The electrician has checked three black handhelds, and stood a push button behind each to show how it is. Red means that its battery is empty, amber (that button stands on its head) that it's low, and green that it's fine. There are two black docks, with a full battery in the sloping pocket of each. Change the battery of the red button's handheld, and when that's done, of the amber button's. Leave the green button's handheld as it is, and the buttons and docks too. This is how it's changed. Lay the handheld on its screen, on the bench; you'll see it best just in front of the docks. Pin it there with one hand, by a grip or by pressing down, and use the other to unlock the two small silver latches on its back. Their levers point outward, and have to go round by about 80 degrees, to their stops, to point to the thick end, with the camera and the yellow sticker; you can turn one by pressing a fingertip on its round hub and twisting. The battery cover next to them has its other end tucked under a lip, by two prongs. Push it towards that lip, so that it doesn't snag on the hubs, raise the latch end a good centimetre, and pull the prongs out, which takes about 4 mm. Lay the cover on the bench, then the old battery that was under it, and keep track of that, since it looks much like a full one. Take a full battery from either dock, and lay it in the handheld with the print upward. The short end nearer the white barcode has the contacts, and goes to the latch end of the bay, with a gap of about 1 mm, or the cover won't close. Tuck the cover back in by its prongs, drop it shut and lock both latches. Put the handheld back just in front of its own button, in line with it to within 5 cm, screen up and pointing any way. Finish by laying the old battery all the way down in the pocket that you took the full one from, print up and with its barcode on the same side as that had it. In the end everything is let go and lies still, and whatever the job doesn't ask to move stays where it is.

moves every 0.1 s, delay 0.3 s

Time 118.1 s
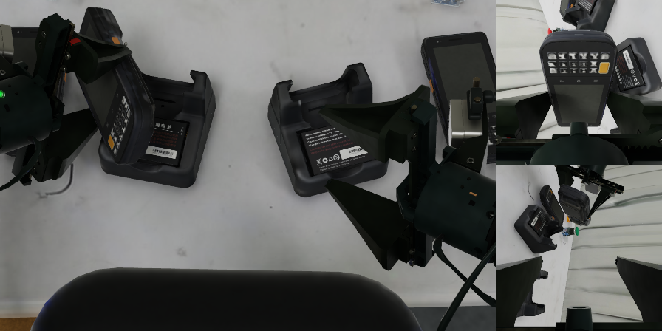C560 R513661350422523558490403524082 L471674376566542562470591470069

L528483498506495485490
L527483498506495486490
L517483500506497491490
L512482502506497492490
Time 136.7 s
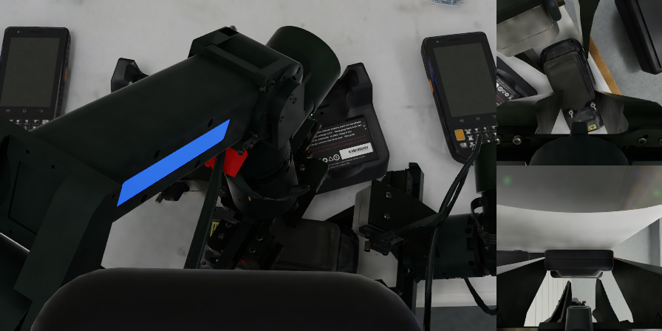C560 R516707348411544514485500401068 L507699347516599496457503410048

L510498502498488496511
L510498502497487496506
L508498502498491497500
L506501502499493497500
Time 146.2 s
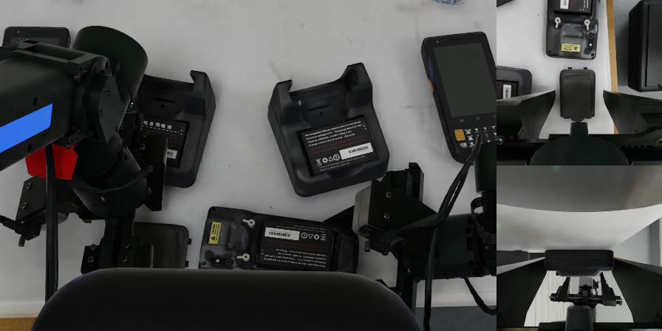C560 R516707348411544514485500401068 L477699351522597499492501400065

L533497499501500507495
L539498499502500507500
L528498498501500504500
L523498499501499504500
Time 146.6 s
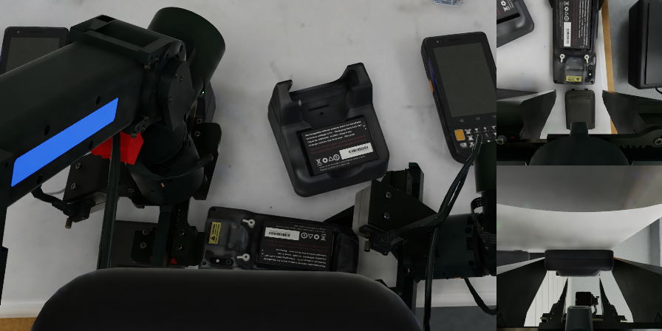C560 R516707348411544514485500401068 L490697349513599499488500401061

L522497501501499505500
L525498499501500505500
L522498497501500504500
L516498499501499503500
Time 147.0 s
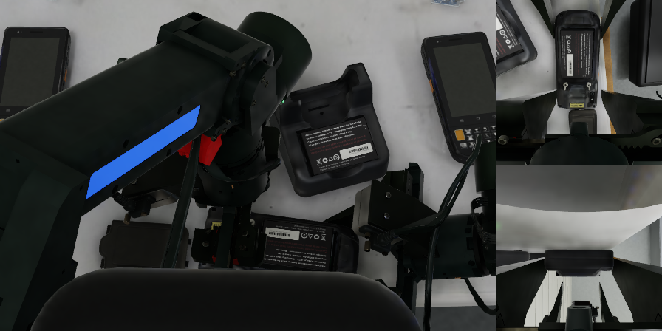C560 R516707348411544514485500401068 L500697349506600500487501401061

L513498500
L509498500501499501500
L506501500
L505503501
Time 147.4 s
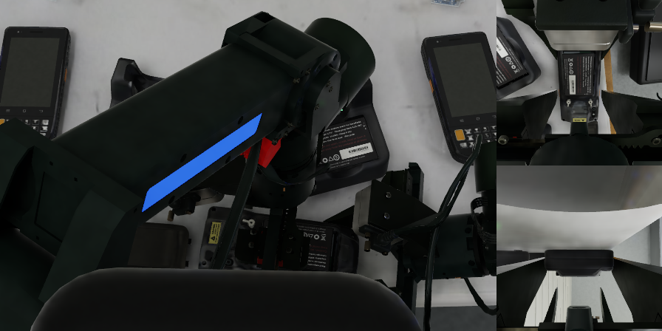C560 R516707348411544514485500401068 L507697349501600500485501401061

L506505501
L507505502
L508505502501500499500
L506502502
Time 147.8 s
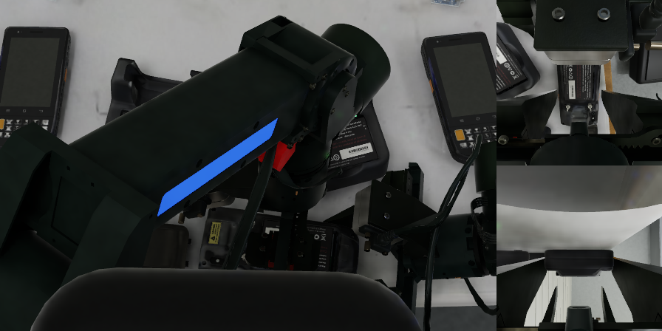C560 R516707348411544514485500401068 L508698348500600500485500401061

L505500502
L504498503
L503498502
L503498502
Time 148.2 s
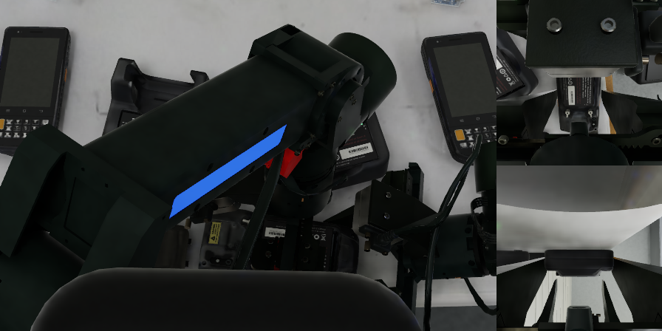C560 R516707348411544514485500401068 L509700348499600500485500401061

L503498502
L503498501
L502499501
L502499501
hold
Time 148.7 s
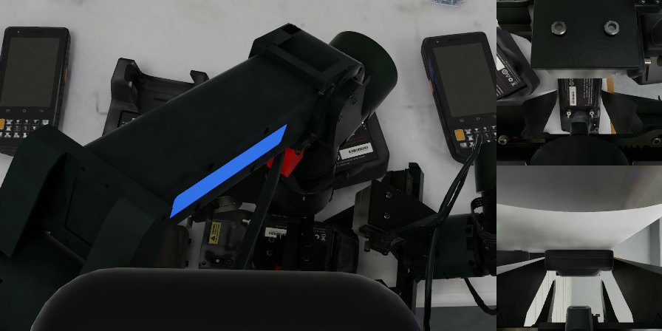C560 R516707348411544514485500401068 L509700348500600500485500401061

hold
hold
hold
L500504499
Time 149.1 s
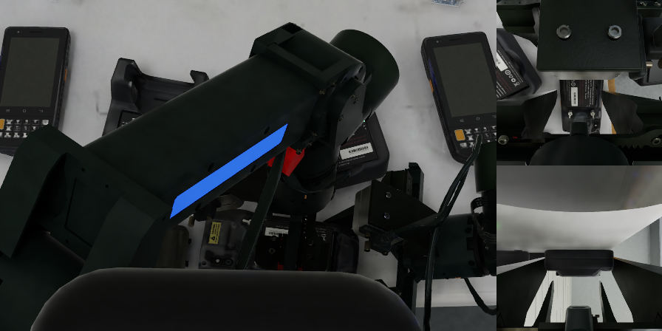C560 R516707348411544514485500401068 L510700349500600501485501401061

L500509499
L500511498
L499512498
L499510498
L500509499
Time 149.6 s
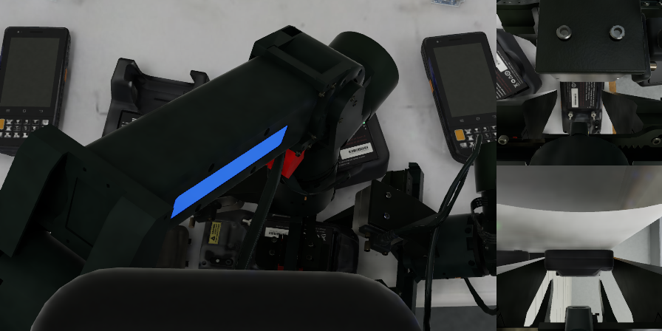C560 R516707348411544514485500401068 L510702349501600501486501401061

L500506499
L499504498
L499503498
L499502499
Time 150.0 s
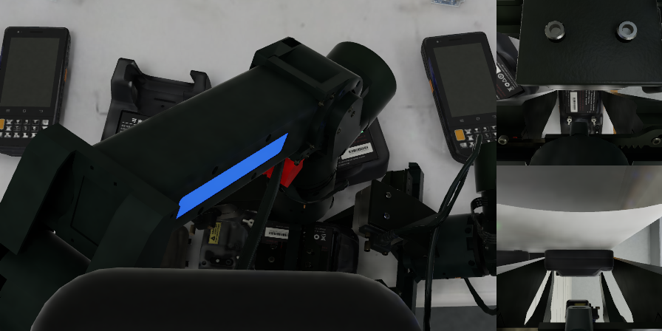C560 R516707348411544514485500401068 L510704349501600501486502401061

L500502499499500500460
L500502499499500500460
L500501499500500500460
L500501501500500500460
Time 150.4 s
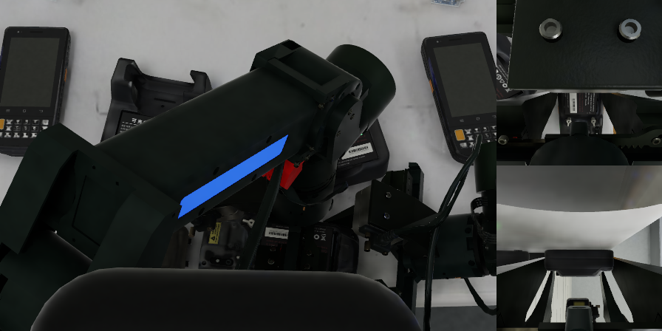C560 R516707348411544514485500401068 L510704348501600501486501401047

L500501500500500500460
L500501500500500500460
L500492500
L499483500
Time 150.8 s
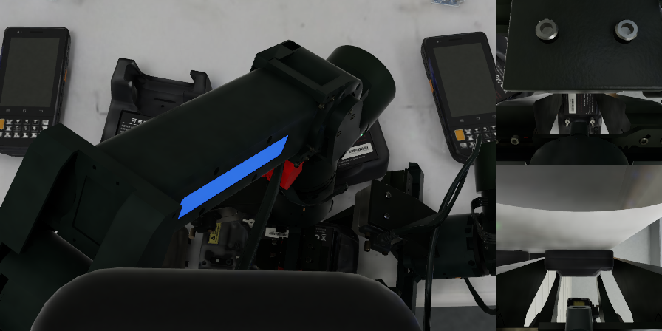C560 R516707348411544514485500401068 L510704348501600501486501401046

L487476501
L476472503
L465481504
L460493504
L461499504
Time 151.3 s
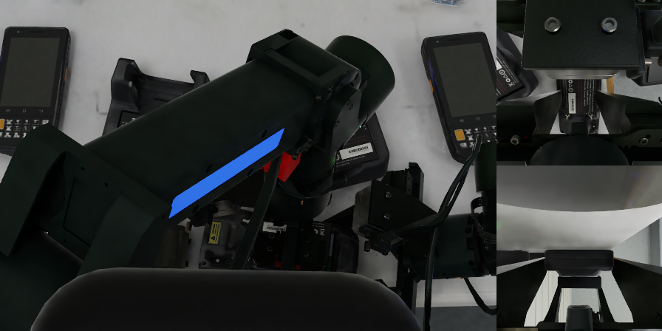C560 R516707348411544514485500401068 L507698348501600501486501401046

L464498505
L464496506
L463496506
L463497505
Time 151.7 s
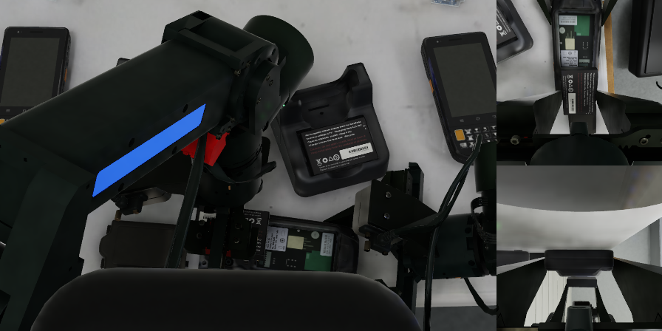C560 R516707348411544514485500401068 L491698349500600499487499401046

L463497505
L463497505
L463497506501501500490
L463497505
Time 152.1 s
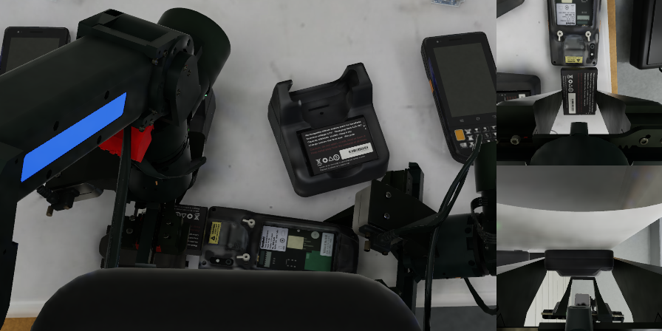C560 R516707348411544514485500401068 L476698351500600499487500401046

L463498505
L463500505
L467502505
L472503504
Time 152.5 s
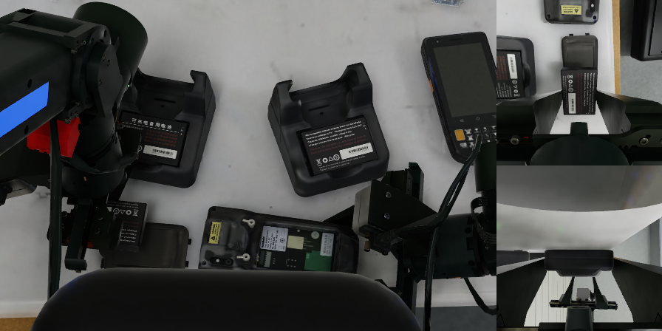C560 R516707348411544514485500401068 L462698352501600499488499401046

L485500503
L494505502
L499510501
L498512501
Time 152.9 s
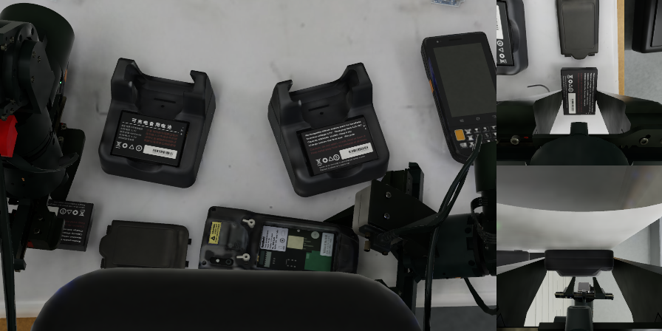C560 R516707348411544514485500401068 L451700353501600500488500401046

L498510501
L498507502
L499506501
L499503501
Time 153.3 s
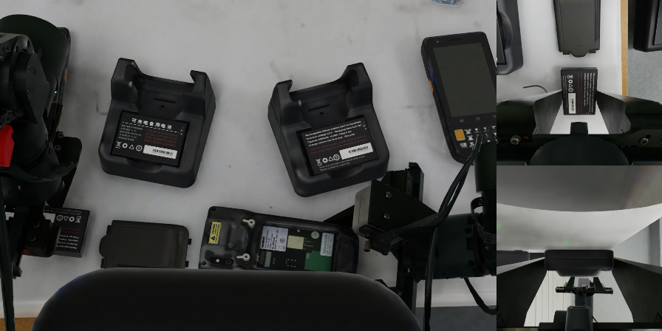C560 R516707348411544514485500401068 L451704353501600500487500401046

L499503500
L499505500
L499506500
L499503501
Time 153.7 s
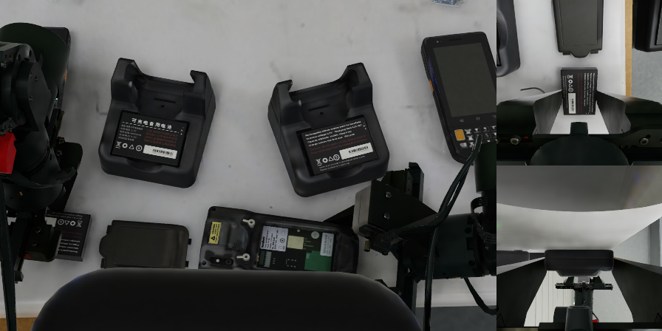C560 R516707348411544514485500401068 L451707353501600500487500401046

hold
hold
hold
L499500500500501501514
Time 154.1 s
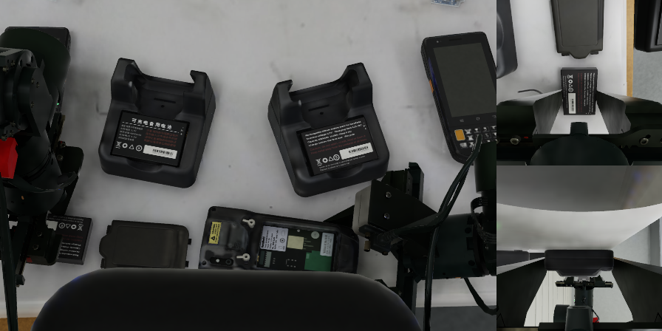C560 R516707348411544514485500401068 L451708353501600500487500401046

L499499500500501501511
L501483502500501501509
L503465504500502501500
L513457512501509501500
L522460518500515501500
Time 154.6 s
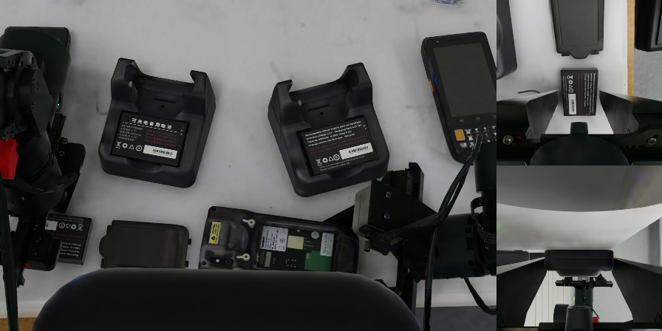C560 R516707348411544514485500401068 L451707353501600499486500401055

L528465519499519501500
L528468518498520501500
L516480508498536501500
L505492499498552502500
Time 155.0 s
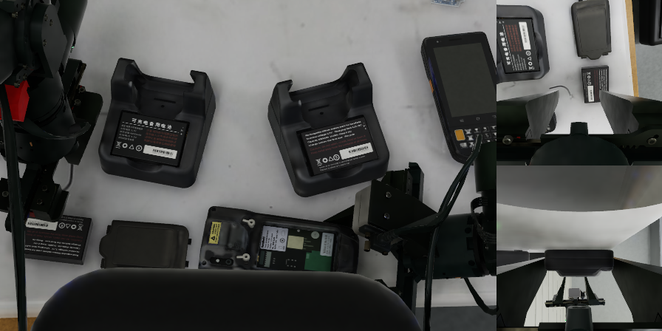C560 R516707348411544514485500401068 L458692362501600503471503404055

L500499496498562502500
L500498499500566501500
L500497500501567501500
L501497500501567501500
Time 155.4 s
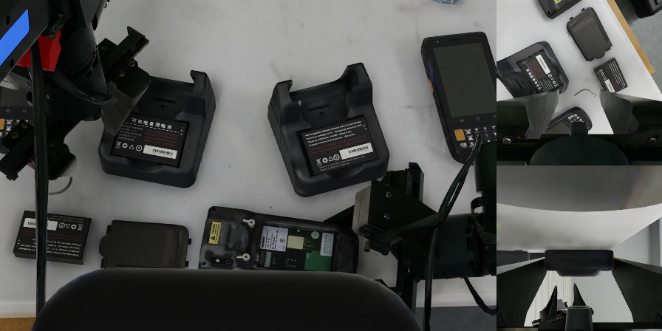C560 R516707348411544514485500401068 L462688364501600500425500434055

L501497500501567501500
L501497500500567501500
L502497500500567501500
L503497500500567500500
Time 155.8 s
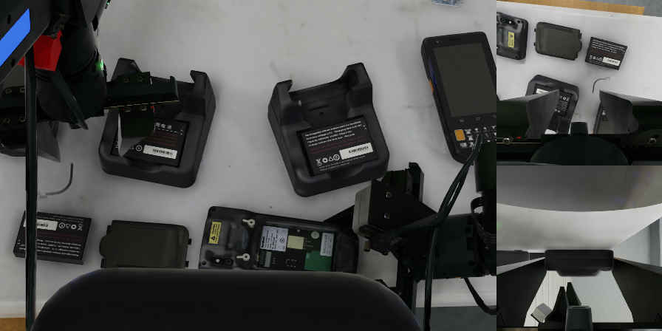C560 R516707348411544514485500401068 L462688364500600500400500510055

L507499503502551500500
L510501506504535500500
L512502508505525500500
L513501507506522500500
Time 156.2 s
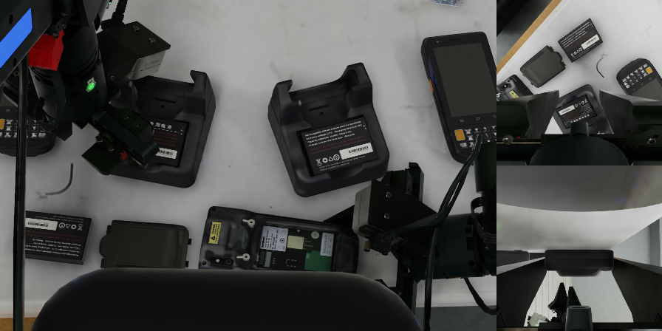C560 R516707348411544514485500401068 L461688364499600500435499576055

L513501508506521500500
L513501508506521500500
L513499509506521500500
L513500508506521500500
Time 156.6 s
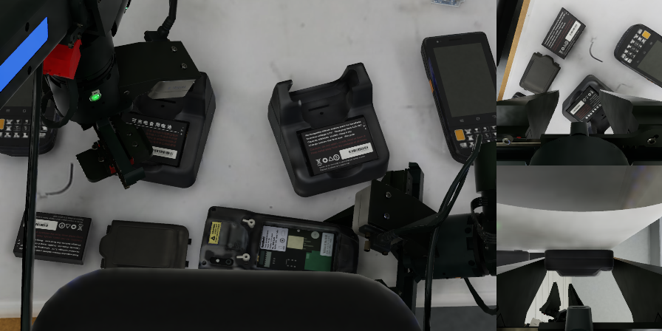C560 R516707348411544514485500401068 L464690367498600506460493591055

L513500509506521499500
L513500509506522499500
L514499509505522499500
L515499508505522499500
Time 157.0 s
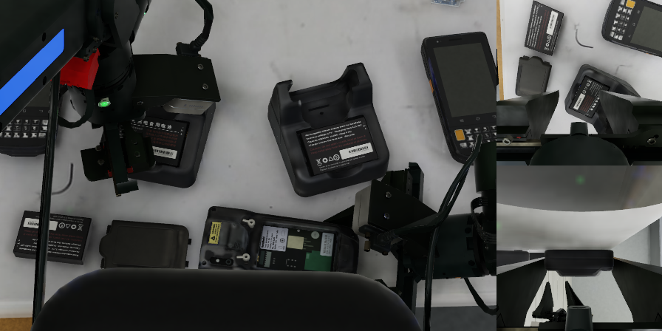C560 R516707348411544514485500401068 L468691370498599513484487598055

L515501507505521499500
L515503506505520499500
L512501504503513498500
L510502502501507497500
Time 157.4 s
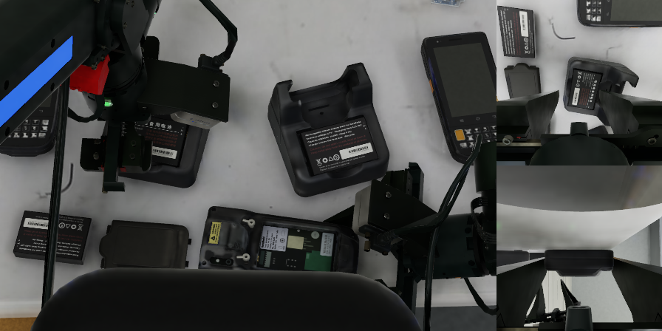C560 R516707348411544514485500401068 L470692373500598520510480598055

L507505501500502497500
L507507501499501497500
L506508500
L506507500
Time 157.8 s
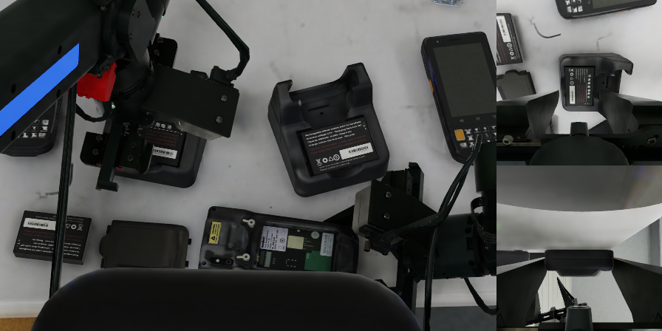C560 R516707348411544514485500401068 L472693375502597523521477595055

L506503501500501497500
L506502500500501497500
L505500499
L505500499
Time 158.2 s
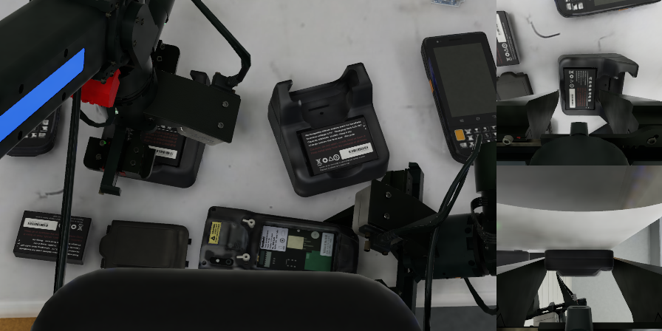C560 R516707348411544514485500401068 L472696375502597522521478595055

L505499499
L505499498
L504499499
L503499499
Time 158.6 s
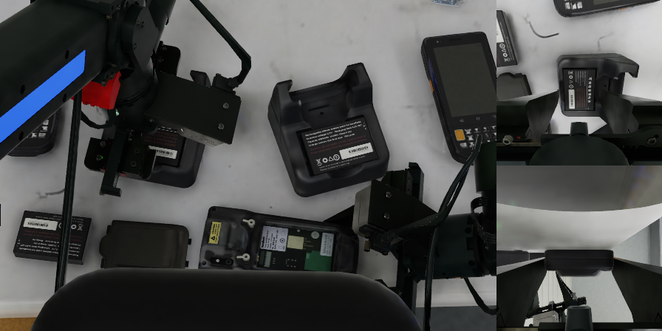C560 R516707348411544514485500401068 L472696375503597523521477595055

L502499500
hold
hold
L501503501
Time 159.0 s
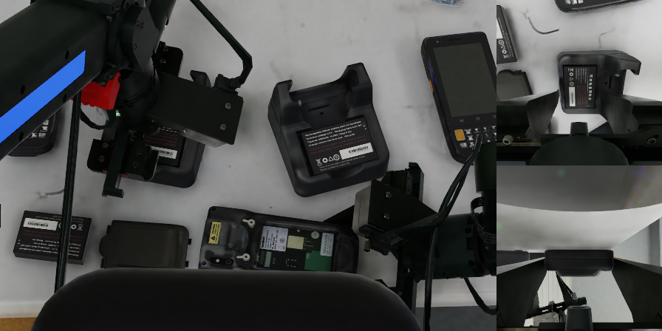C560 R516707348411544514485500401068 L473697375504597522521478595055

L502507503
L502510504
L502511503
L502508503
L501506503
L501504502
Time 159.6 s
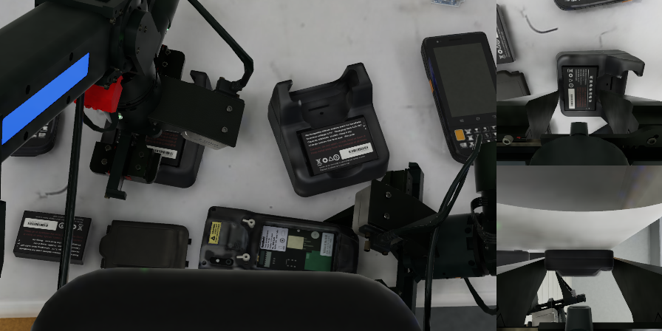C560 R516707348411544514485500401068 L474699376504598522521478595055

L501502502
hold
hold
L500501501500500500460
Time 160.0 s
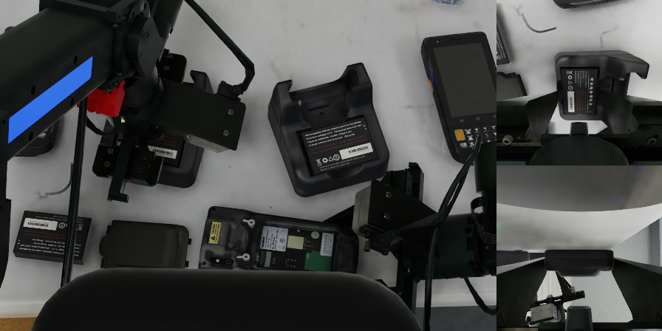C560 R516707348411544514485500401068 L474701376504597522521478595055

L500501501500500500460
L500501500500500500460
L500501500500500500460
L500501500500500500460
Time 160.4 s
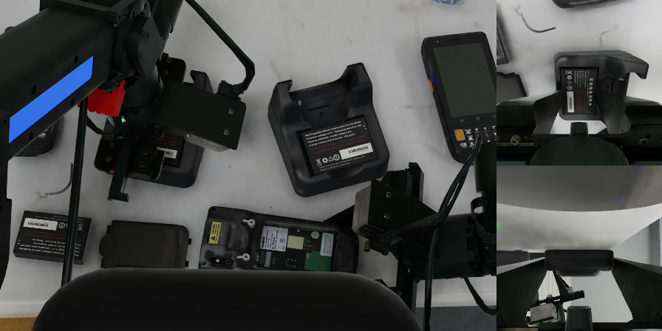C560 R516707348411544514485500401068 L474701376504597522521478595046

L500495499
L500488497
L501478493
L503468491500499500490
L514475484500493498490
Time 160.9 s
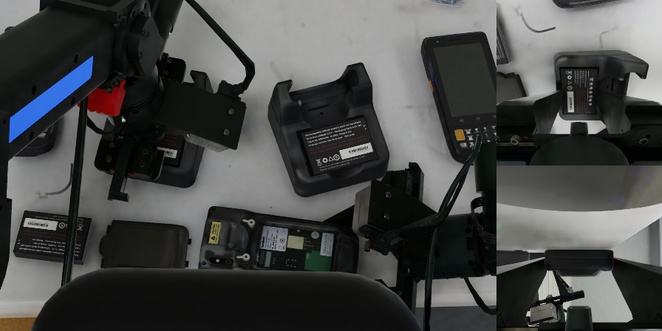C560 R516707348411544514485500401068 L474701376504598521521478595046

L525486479499488497490
L528494478499487497490
L527495478499486498490
L525493480500485498490
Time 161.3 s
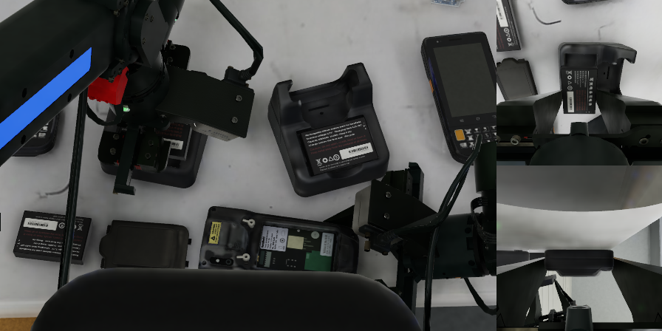C560 R516707348411544514485500401068 L479692371506597522515478596046

L526493480500485498490
L515495488499468493490
L503496496497449489490
L495497502497437487490
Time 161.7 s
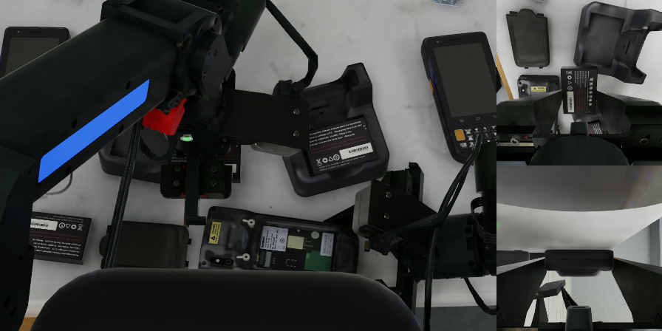C560 R516707348411544514485500401068 L491691363506598521499479598046

L495496502496435486490
L497496502497435486490
L498496502497435486490
L498496503497434485490
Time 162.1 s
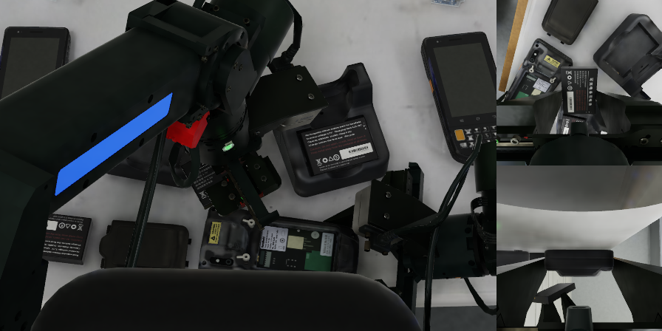C560 R516707348411544514485500401068 L493691362506598521436488576046

L498496503497434485490
L497496503497434485490
L497496503497435486490
L497496503497435486490
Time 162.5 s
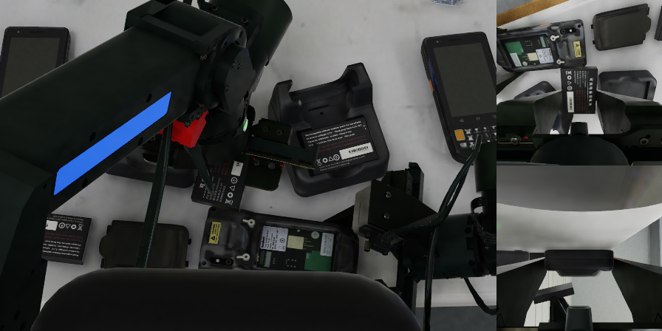C560 R516707348411544514485500401068 L493691362506598521400505506046

L497496503497435486490
L505499495497450489490
L514503488496466492490
L521505482496476494490
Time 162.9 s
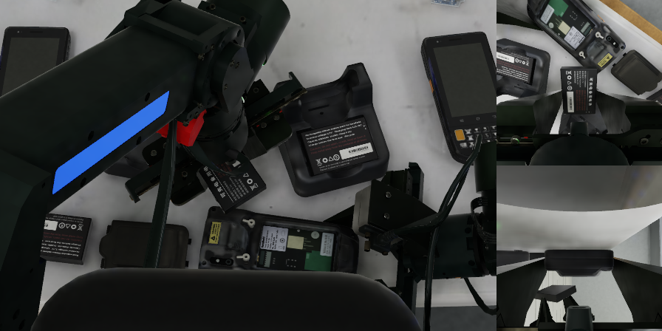C560 R516707348411544514485500401068 L493691362507598521428519433046

L522505481496479494490
L520507481496479495490
L517506484496480495490
L511504490498486497490
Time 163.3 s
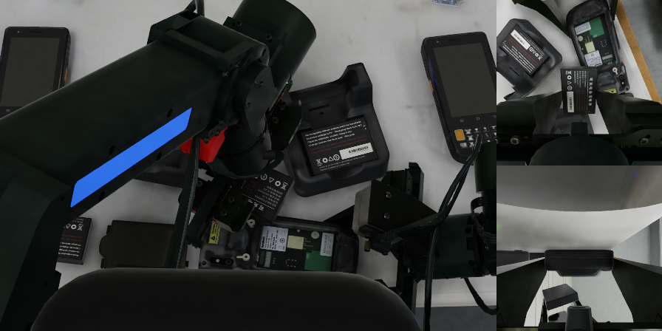C560 R516707348411544514485500401068 L501693356510598518458521411046

L507504492498488498490
L506504493499489499490
L507505492498490499490
L506504493499492499490
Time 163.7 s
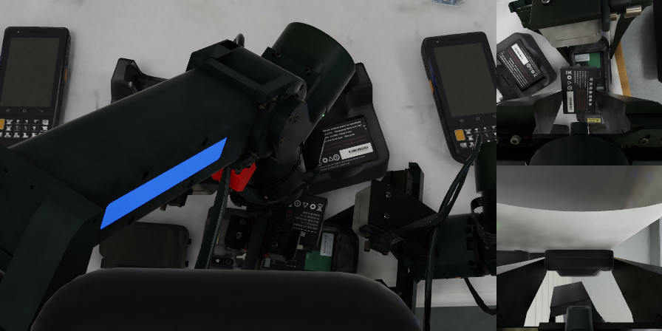C560 R516707348411544514485500401068 L507695351514598516477519404046

L502502496500494500490
L498504499500497501490
L497505500
L496507501
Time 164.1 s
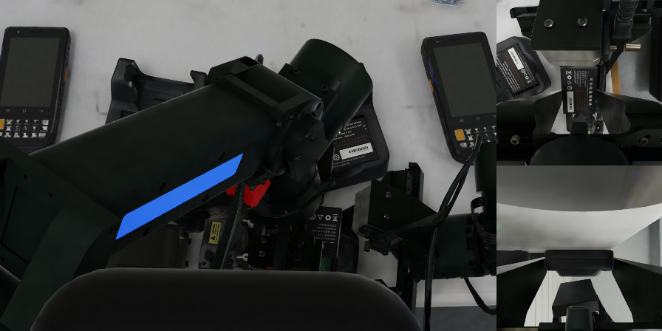C560 R516707348411544514485500401068 L511696348515598515487517402046

L495508501
L495506501
L495503501
L495501502
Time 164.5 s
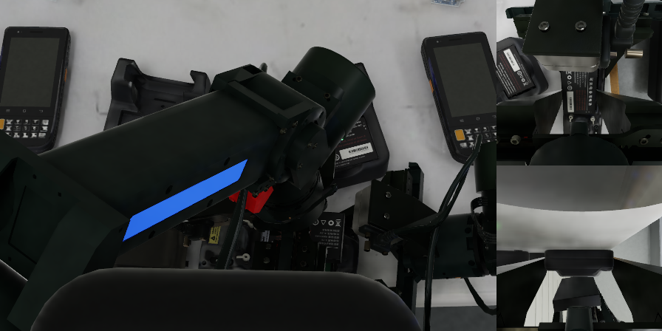C560 R516707348411544514485500401068 L511699348516598514488516402046

L495500501
L495500501
L496500501
L497499502
